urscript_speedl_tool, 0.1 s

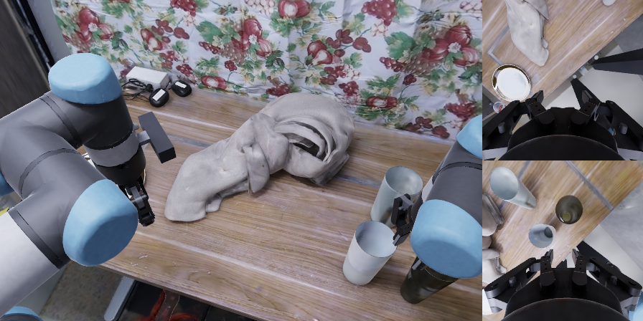R 300 595 301, 0 100 2, 42 2 -91, 42. L -188 561 379, 2 100 3, 50 2 -87, 85. Camera 873, 0 76 65, 100 0 0

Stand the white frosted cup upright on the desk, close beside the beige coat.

speedl(in_tool([0.020, -0.059, 0.117, 0.03, -0.01, 0.22]), a=5) # right
rq_move(130) # right
speedl(in_tool([0.000, 0.000, 0.000, 0.00, 0.00, 0.00]), a=5) # left
rq_move(0) # left
